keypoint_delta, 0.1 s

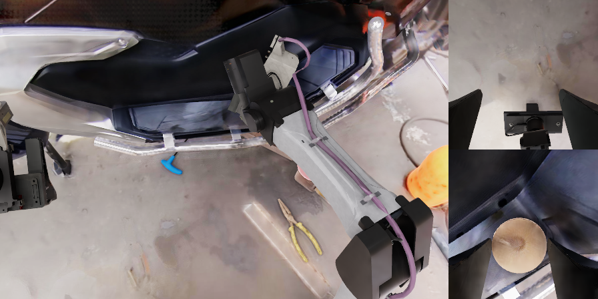R 73 587 429, 16 66 74, 91 19 -37, 63. L -332 485 177, -6 88 48, 99 0 13, 87. Camera 899, 0 88 48, 100 0 0

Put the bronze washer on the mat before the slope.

R500500500488497505512503495 L500500500
